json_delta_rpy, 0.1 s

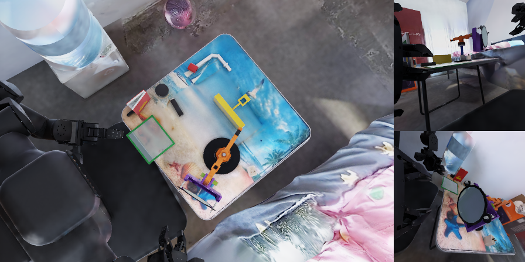R 127 -247 149, 50 71 -49, 37 -69 -62, 59. L 173 170 18, 74 -67 -6, 3 12 -99, 27. Camera 313 -153 1497, 7 9 -99, 78 -62 0

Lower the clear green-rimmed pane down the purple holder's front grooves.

{"right": {"grip": 0.57}, "left": {"position": {"x": -0.1, "y": 0.5, "z": -0.9}, "rotation": {"roll": -0.9, "pitch": 0.1, "yaw": 0.5}}}
